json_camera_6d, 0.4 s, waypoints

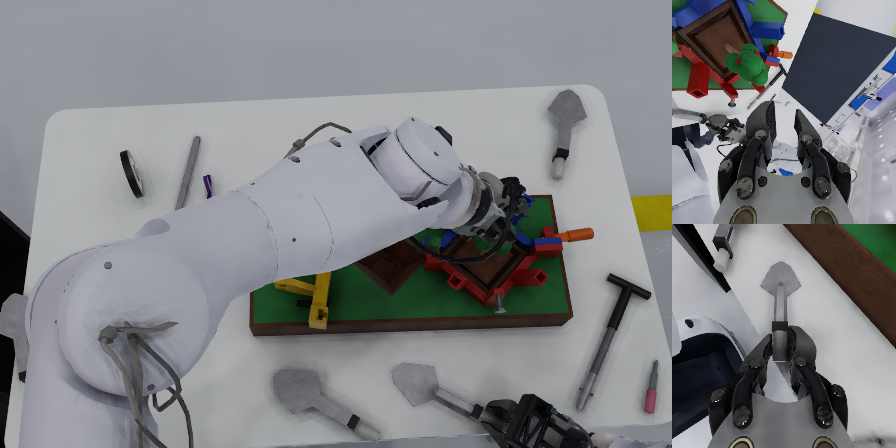R 222 280 962, -76 -20 62, 49 -80 34, 17. L 224 -9 847, 65 14 75, 63 -65 -43, 23. Camera 1019, 0 -39 -92
{"right": {"position": [0.222, 0.280, 0.962], "rotation": [-0.434, -0.564, -0.703, 0.491, -0.802, 0.340], "gripper": 0.017}, "left": {"position": [0.224, -0.009, 0.847], "rotation": [-0.422, -0.750, 0.510, 0.634, -0.646, -0.425], "gripper": 0.023}}

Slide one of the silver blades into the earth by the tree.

{"right": {"position": [0.225, 0.267, 0.939], "rotation": [-0.434, -0.564, -0.703, 0.491, -0.802, 0.340], "gripper": 0.000}, "left": {"position": [0.224, -0.009, 0.847], "rotation": [-0.422, -0.749, 0.510, 0.634, -0.646, -0.425], "gripper": 0.024}}
